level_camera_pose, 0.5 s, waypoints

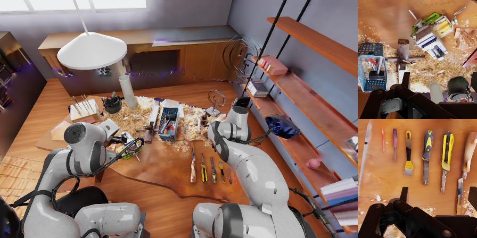R 294 841 461, 0 100 -7, -100 0 -2, 89. L -316 716 440, 0 88 47, -100 0 0, 89. Camera 1114, 2 76 64, 100 -3 0
R573710365500600493400500498089 L421679360500588547400500500089

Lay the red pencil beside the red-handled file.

R566702369500600493400500501089
